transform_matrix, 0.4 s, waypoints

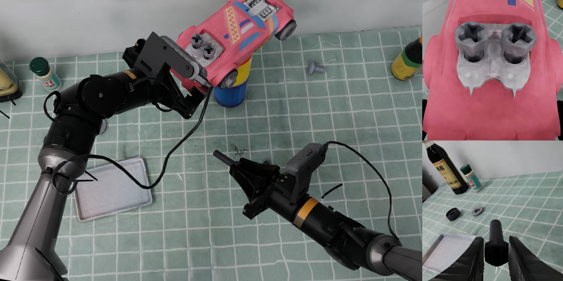R 302 -25 150, 68 69 -24, 55 -70 -45, 18. L 453 58 247, 48 -60 -65, -78 -63 0, 93. Camera 91 49 953, 32 -3 -95, -10 -100 0
right matrix: 0.481 0.552 0.681 0.302 -0.171 -0.703 0.691 -0.025 0.860 -0.449 -0.243 0.150; gripper: 0.018
left matrix: 0.410 -0.776 0.479 0.453 -0.498 -0.630 -0.595 0.058 0.764 0.005 -0.645 0.247; gripper: 0.093

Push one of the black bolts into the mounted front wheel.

right matrix: 0.074 0.684 0.725 0.342 0.218 -0.721 0.658 -0.050 0.973 0.110 -0.203 0.159; gripper: 0.004
left matrix: 0.411 -0.775 0.479 0.453 -0.497 -0.631 -0.595 0.058 0.764 0.007 -0.645 0.247; gripper: 0.083
